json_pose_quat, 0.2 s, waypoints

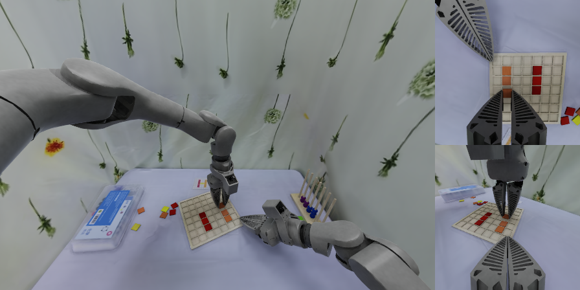R 274 -70 21, 57 60 -57, 73 -69 1, 0. L 348 14 29, 1 1 -100, -41 91 0, 22. Base. Camera -119 25 590, 87 0 -50, 0 -100 -1
{"right": {"position": [0.274, -0.070, 0.021], "rotation": [0.182, -0.812, -0.350, -0.429], "gripper": 0.000}, "left": {"position": [0.348, 0.014, 0.029], "rotation": [0.003, -0.211, 0.977, 0.003], "gripper": 0.022}, "base": [0.000, 0.000, 0.000]}

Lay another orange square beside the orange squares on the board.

{"right": {"position": [0.273, -0.071, 0.019], "rotation": [0.182, -0.815, -0.349, -0.426]}, "left": {"position": [0.347, 0.012, 0.025], "rotation": [0.002, -0.211, 0.977, 0.001], "gripper": 0.020}}
